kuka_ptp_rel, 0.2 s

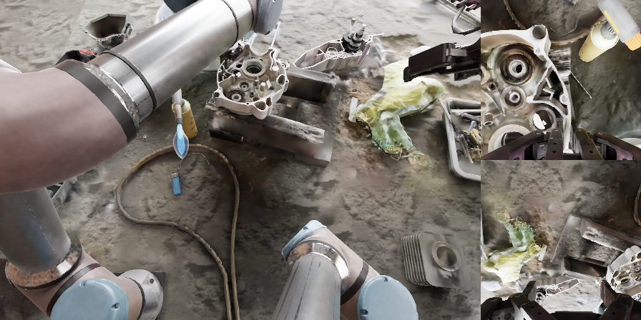R joints 45 -125 109 -94 -69 -41, 381 -340 437, 49 2 -87, -2 100 1, 88. L joints 58 -63 73 -99 -90 -5, 646 37 223, 0 0 -100, 44 90 0, 12. Camera 73 1 744, 42 -1 -91, -1 -100 1

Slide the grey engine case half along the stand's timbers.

L: PTP_REL {A1 0.00, A2 -0.03, A3 0.01, A4 -0.04, A5 0.02, A6 0.23}
L: GRIP(40.2)
